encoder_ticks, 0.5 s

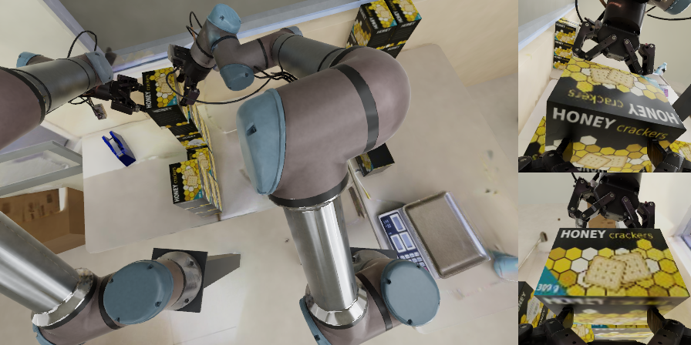R joints 116 -46 81 -134 -51 105, 577 288 475, -13 62 -77, 98 20 0, 88. L joints 114 -54 95 -105 -141 -76, 554 389 473, -1 -82 -57, -94 -19 28, 88. Camera 83 1 1175, 29 4 -96, -1 -100 -4
3370,1526,2971,523,1469,3240,88,3342,1436,3129,856,442,1178,88

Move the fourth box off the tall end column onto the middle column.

3382,1476,3060,476,1472,3250,88,3343,1381,3216,829,440,1182,88
